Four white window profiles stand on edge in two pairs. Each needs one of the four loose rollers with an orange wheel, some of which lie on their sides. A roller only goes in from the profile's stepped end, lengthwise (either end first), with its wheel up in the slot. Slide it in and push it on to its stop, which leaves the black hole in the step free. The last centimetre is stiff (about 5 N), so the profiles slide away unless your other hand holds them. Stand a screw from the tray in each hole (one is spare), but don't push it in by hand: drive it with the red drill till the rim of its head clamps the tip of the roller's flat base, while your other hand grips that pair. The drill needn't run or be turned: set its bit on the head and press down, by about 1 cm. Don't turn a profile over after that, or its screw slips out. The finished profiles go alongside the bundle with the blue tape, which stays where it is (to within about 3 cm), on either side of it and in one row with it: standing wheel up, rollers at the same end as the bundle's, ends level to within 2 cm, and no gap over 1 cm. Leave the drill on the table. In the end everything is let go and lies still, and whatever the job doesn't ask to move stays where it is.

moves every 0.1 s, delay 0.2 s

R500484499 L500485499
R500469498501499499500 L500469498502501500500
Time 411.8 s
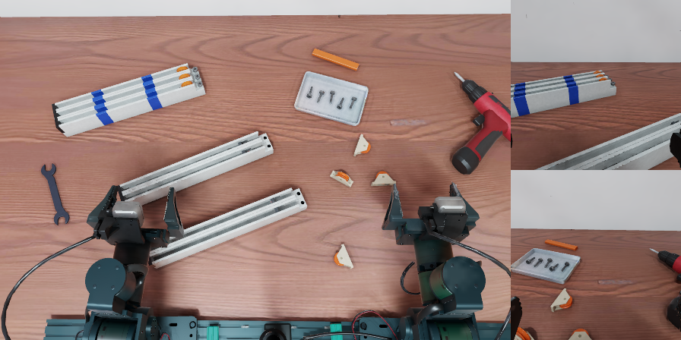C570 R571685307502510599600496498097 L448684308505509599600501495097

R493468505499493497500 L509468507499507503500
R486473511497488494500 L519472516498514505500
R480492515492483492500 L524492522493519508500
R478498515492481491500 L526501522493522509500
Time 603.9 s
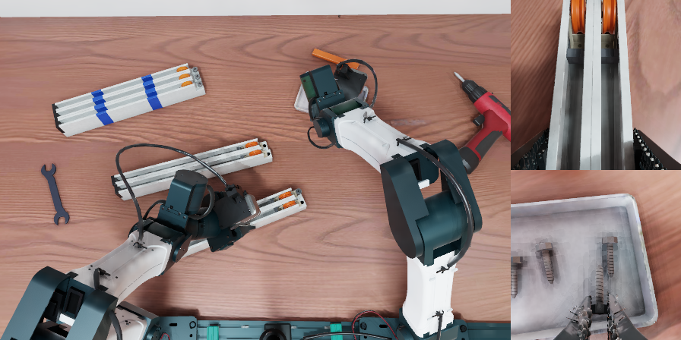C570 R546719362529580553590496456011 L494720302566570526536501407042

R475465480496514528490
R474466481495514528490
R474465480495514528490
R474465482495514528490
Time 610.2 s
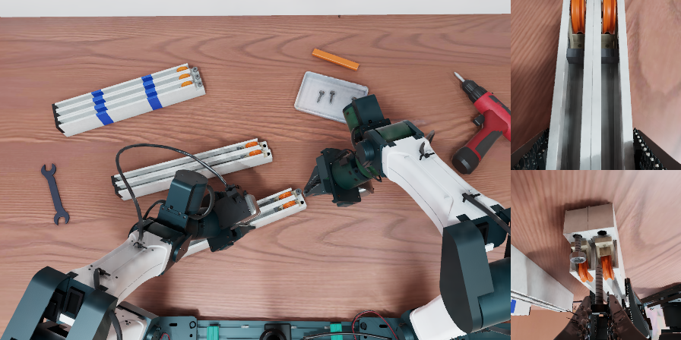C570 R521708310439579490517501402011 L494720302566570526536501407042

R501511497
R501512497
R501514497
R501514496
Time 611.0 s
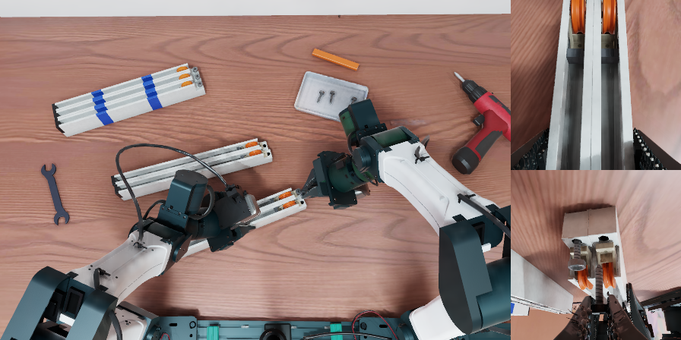C570 R521710310439579492517503402011 L494720302566570526536501407042

R501515495497500498490
R502514495497500498490
R501513495497499498490
R501513495497499498490
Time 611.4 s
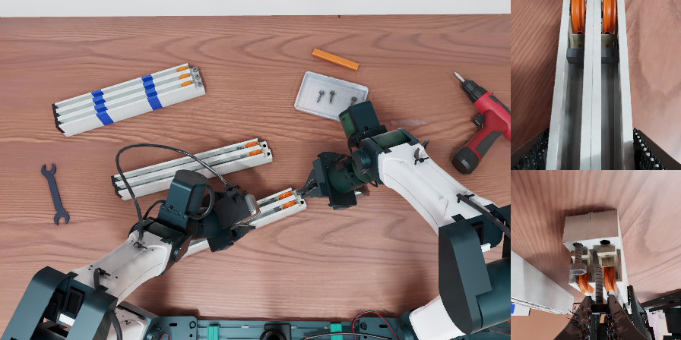C570 R520711310439579492517504402011 L494720302566570526536501407042

R501513496497499498490
R501513495497499498490
R501513496497499498490
R501513495497499498490
R501513496497499498490
R501513496497499498490
R501513495497499498490
R501513496497499498490
R502514495496499497490
R502516493496499495490
R502517494496499495490
R503519494496499496490
R503515497497500497490
R502511499499500498490
R502510499
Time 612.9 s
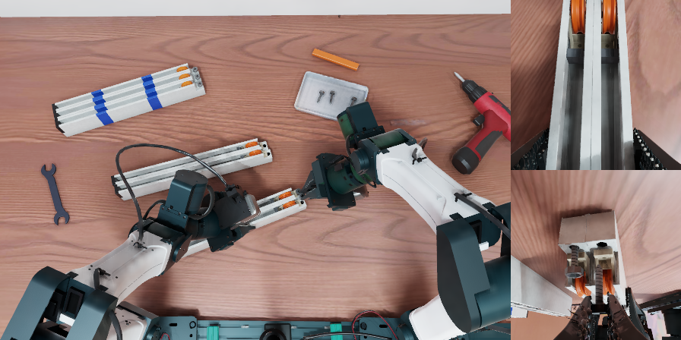C570 R520711310439579491518503402011 L494720302566570526536501407042

R502510498
R503510497
R503510497
R503510497
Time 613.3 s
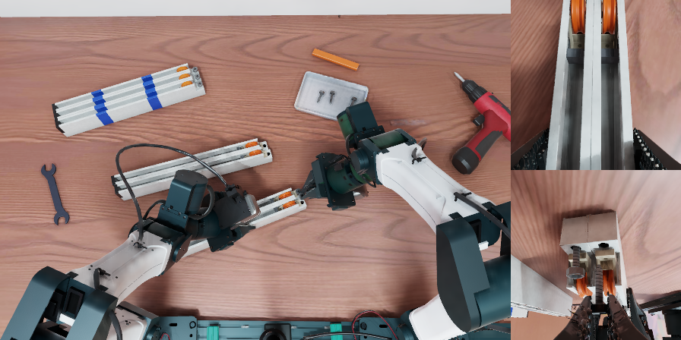C570 R520712310439579492518503402011 L494720302566570526536501407042

R503510497
R503510497
R502509498
R502507499
R502506500
R501506499
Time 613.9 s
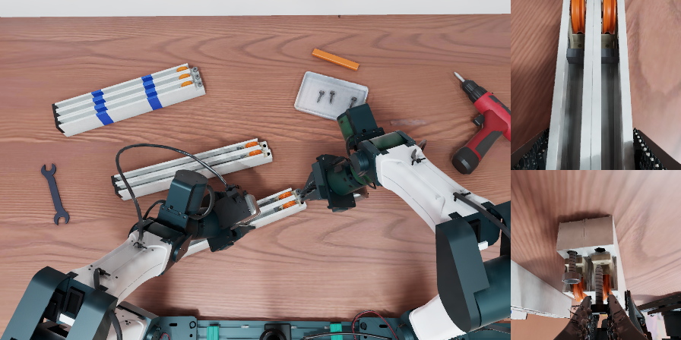C570 R520712310439579491518503402011 L494720302566570526536501407042

R501506499
R501506499
R501506499
R501506499
R501505499
R501503500
hold
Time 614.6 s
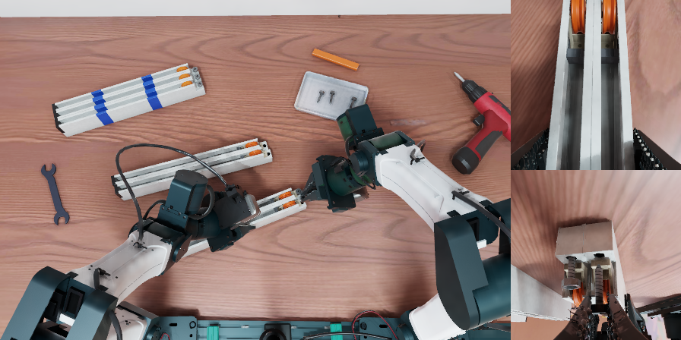C570 R521713309440579491517502402011 L494720302566570526536501407042

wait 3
R499501500
R499503500
R499504500
R500505499
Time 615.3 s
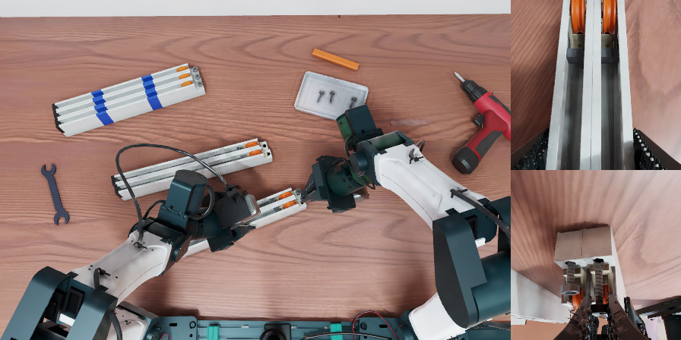C570 R521714309440580491517502402011 L494720302566570526536501407042

R500505499
R500505499
R500503499
hold
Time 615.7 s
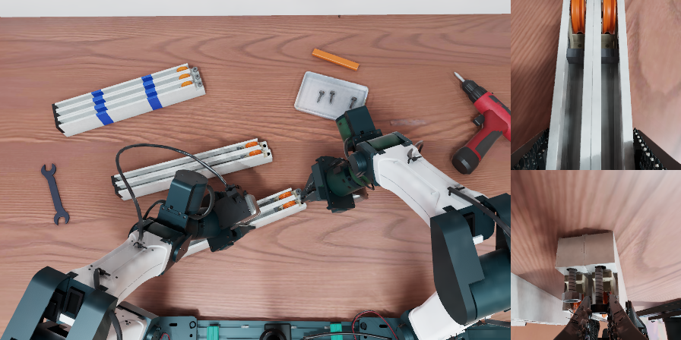C570 R521716310440580491517502402011 L494720302566570526536501407042

hold
hold
R500501499500500501514
R500500499500500501507
R500500500
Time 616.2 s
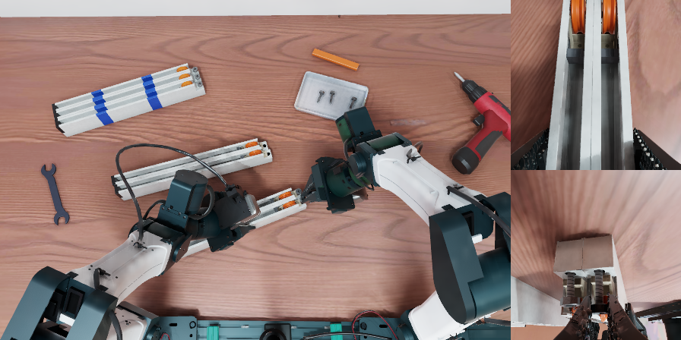C570 R521716310440580491517502402012 L494720302566570526536501407042

hold
hold
hold
hold
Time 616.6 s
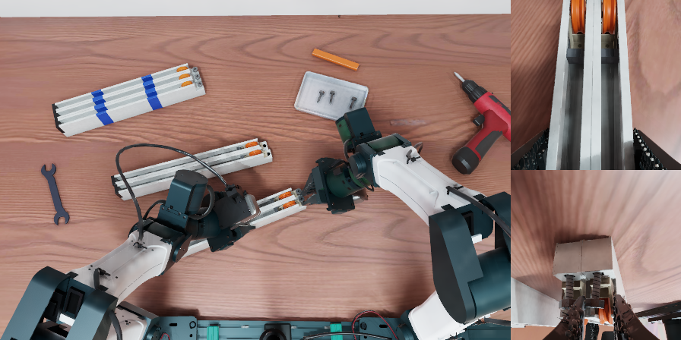C570 R521717309440580491517502402018 L494720302566570526536501407042

R501484504502500501500
R503470507504500501500
R502463510506499502500
R506460526512494499500
R512463536514489495500
R515476546516484491505
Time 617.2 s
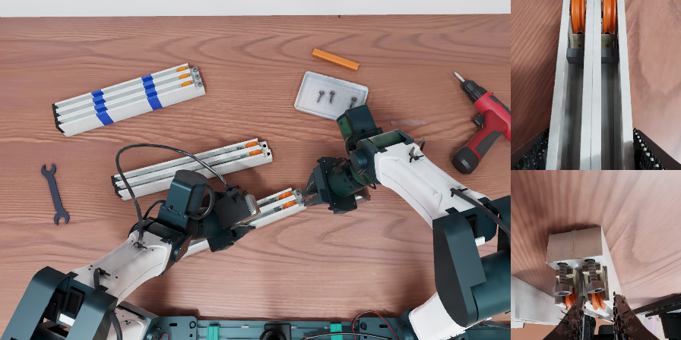C570 R522713309441580488518499402018 L494720302566570526536501407042

R517493550516481488505
R517502548516480486500 L500500500500500500521
R518501546517479485500 L500500500500500500521
R517498544518479485500 L500500500500500500518
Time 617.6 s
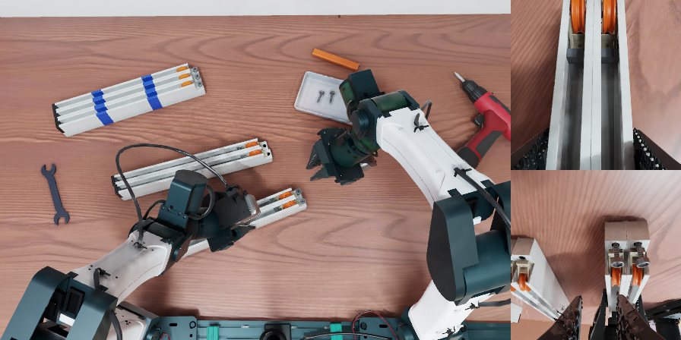C570 R524706321449585489532507405022 L494720302566570526536501407043

R517497544518479485500
R517498542517479484500
R517498541516478484500
R516498538515479484500 L502485504502500499500
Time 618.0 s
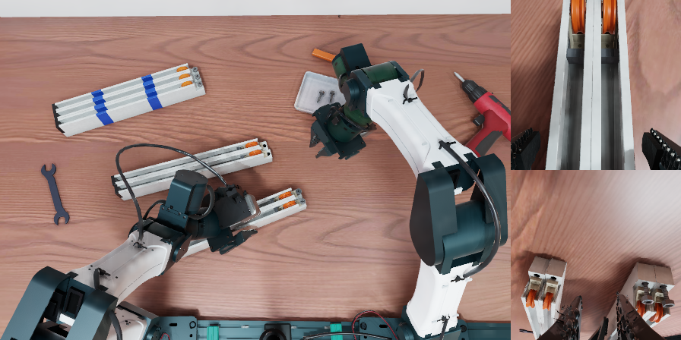C570 R527708334462592493551514415022 L494720302566570526536501407062

R515498536515480485500 L504471508504500498500
R513497529512484488500 L506462514507500497500
R513496529511484487500 L506451520509501496500
R513496531512483486500 L502450517507502497500
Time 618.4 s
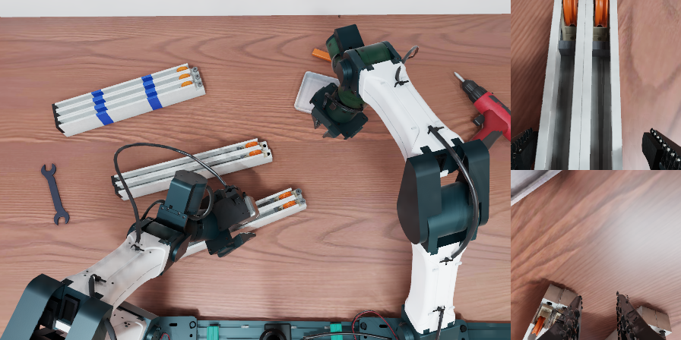C570 R531709345475597499568517429022 L493718301566571525536499407062

R511496527511486488500 L501458515507502496500
R511496525510486489500 L499464527508504496519
R510495526510486489500 L495474534505505496519
R510495529510485489500 L493477542505506496509
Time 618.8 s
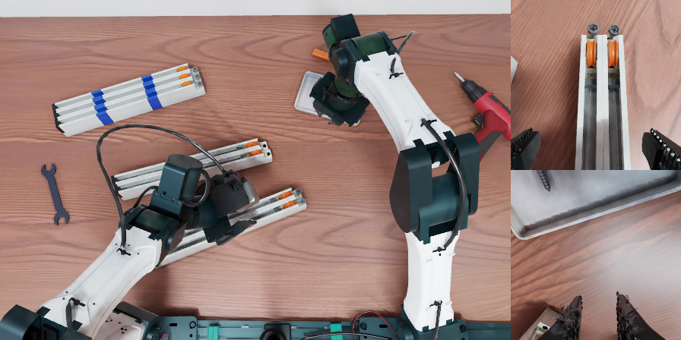C570 R534710352485599505579515441022 L494707305567570527536501407067

R510496531510485488500 L493483543505508496500
R511496533511485488500 L493486543505509496500
R511496533511486488500 L493489543505509495500
R513499536511485487500 L493492541505509495500
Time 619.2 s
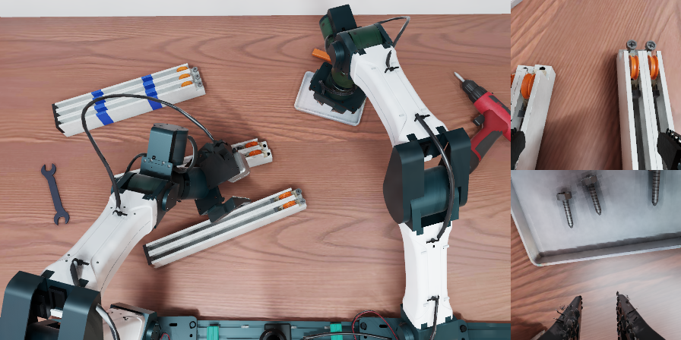C570 R536710361492599512588513453022 L490703318569569525534499406081

R513502538511485487500 L494494537505508495500
R513503533509486488500 L496495531505507496500
R511506525507489490500 L497499522505505496500
R511506519506492492500 L498502516505504497500
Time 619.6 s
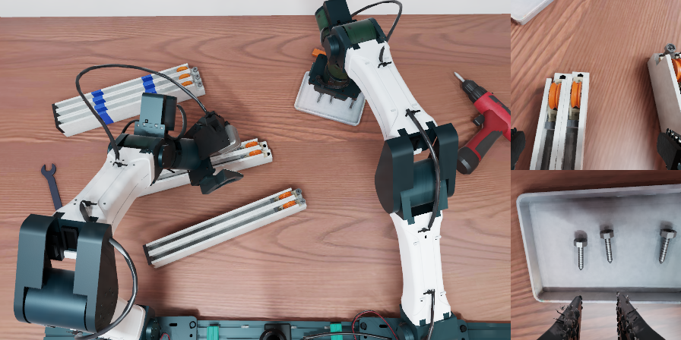C570 R538713370499598520594508468022 L487704330572567520529498404081

R510505515504495494500 L498504512504503497500
R510505512503497495500 L499502512504503498500
R510506511503498495500 L499500512504502498500
R510504510503499496500 L499499511504501498500
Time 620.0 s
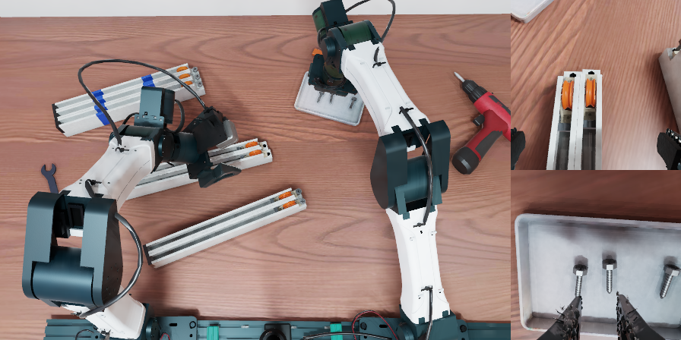C570 R539717374502597523597503477022 L487708333573566518526498404081

R509504507502500497500 L499500510504501498500
R509507505501500497500 L499501509504501498500
R509509504 L500503507503501498500
R510509502 L499501505502501498500
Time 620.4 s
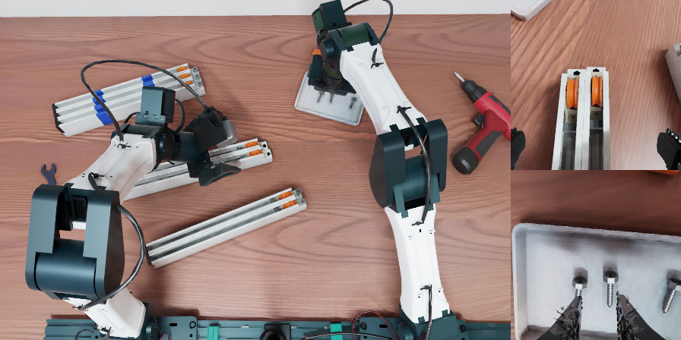C570 R539718376503597526598503478022 L487709334573565518525499403081

R510507501 L499500503
R510505501 L499498503
R509504501 L499498503
R509504501 L499498503
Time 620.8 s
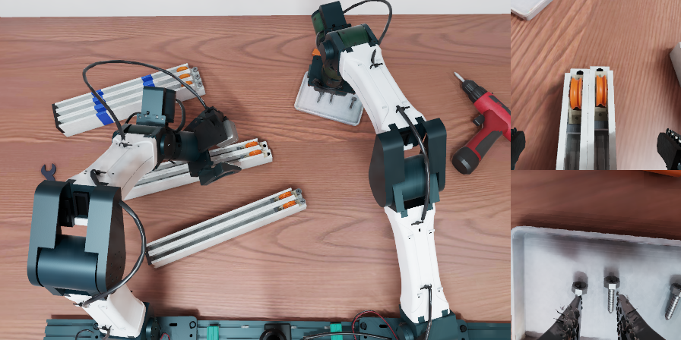C570 R539720376503597526598502479022 L487710335574565519525500403081

R509503501 L499498503
R509502502 L499498503
R509502502 L499498503
R509502502 L500498503
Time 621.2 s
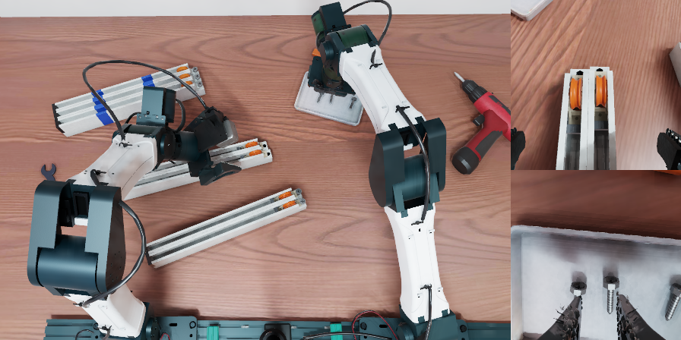C570 R539720376503597525598502479022 L487710335574565519525500403081

R509502502 L500498503
R509502502 L500498503
R509502502 L500498503
R507502502 L500498503
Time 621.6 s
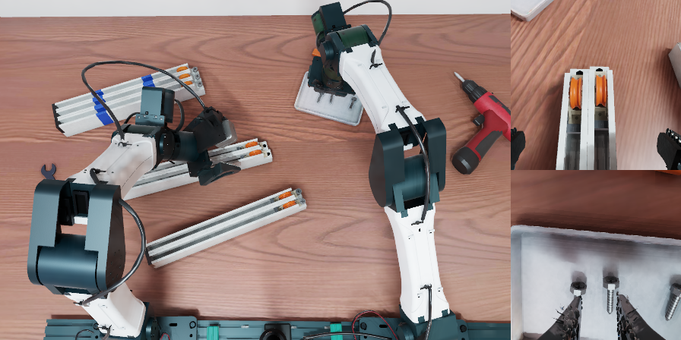C570 R539720376504597525598502479022 L486710335574564518525499403081

R505502501 L500498503
R501502500 L500498503
L500498503
L500498502
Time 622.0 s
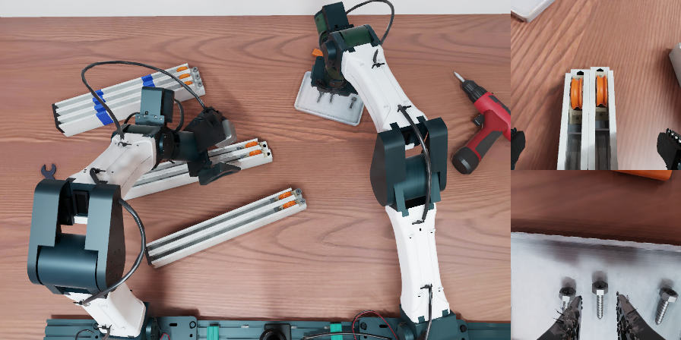C570 R541720377505597525598500478022 L486710335575564519525499403081

L500498502
L500498502
R500503500 L500504503
R501506500 L500509503
R501509499 L500513501
R501510499 L499515498
R501506499 L499512496
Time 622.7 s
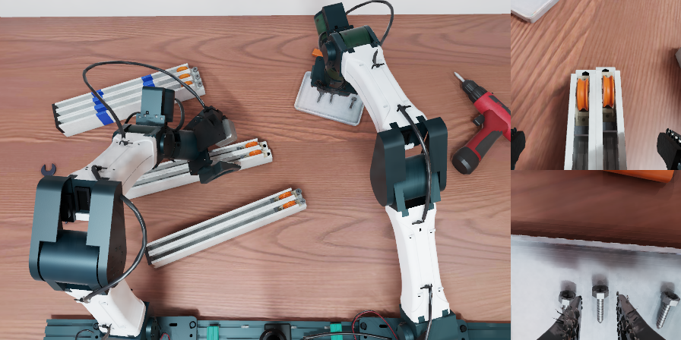C570 R541722377506596526598500478022 L486712337575563520524501403081

R501505500 L499514493
R501505500 L499514492
R501506500 L499516492
R501506500 L499516491497499500500
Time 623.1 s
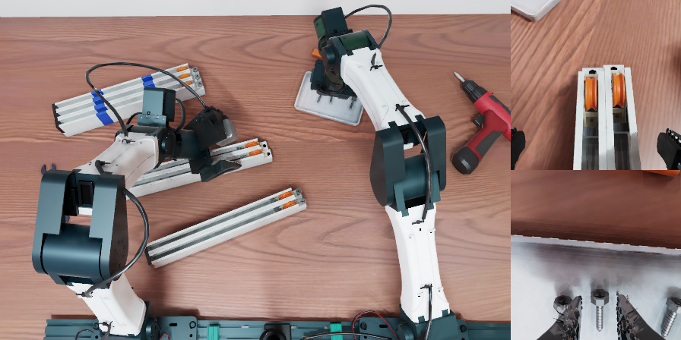C570 R541724377506596526598500478022 L487714338575563521524503403081

R501507499 L499516491
R501507499 L499516490496499500500
R501505499 L499514491496499500500
R501502500 L499511491496500500500
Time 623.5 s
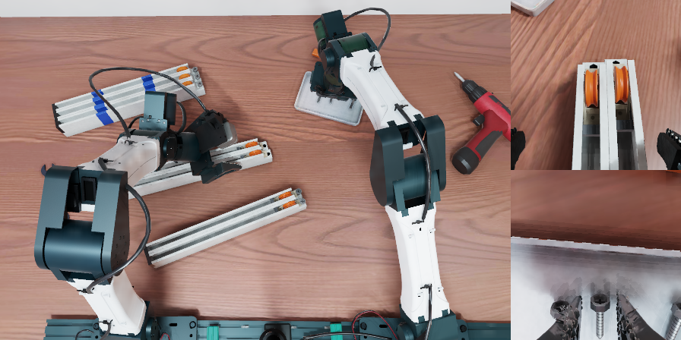C570 R541726377506596526598500478022 L486716339575562522524504403081

L500508491496500500500
L499507491496499500500
L499506491496499500500
L500506491496499500500
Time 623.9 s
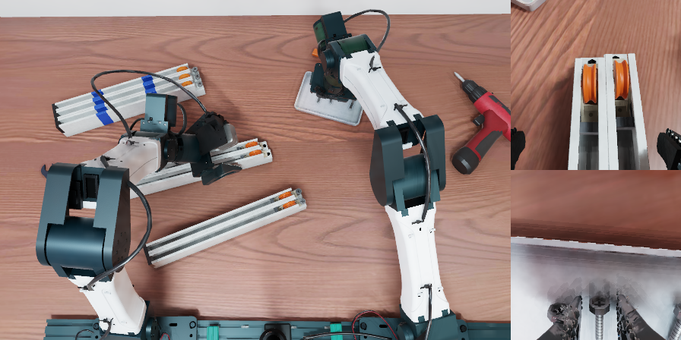C570 R541727376506597526598500478022 L486718338575562521524504403081

L499506491496499500500
L499506492496499500500
L499507491496500501500
L499506492496499501500
L499506492496499500500
L499506492496499500500
L499506492496499500500
L499506492496499500500
R500499500500500500478 L500506492496499500500
R499499500500500500478 L500506493497500500500
R500500500500500500490 L500504495
R500499501500500500490 L500503496
R500500500500500500490 L500503496
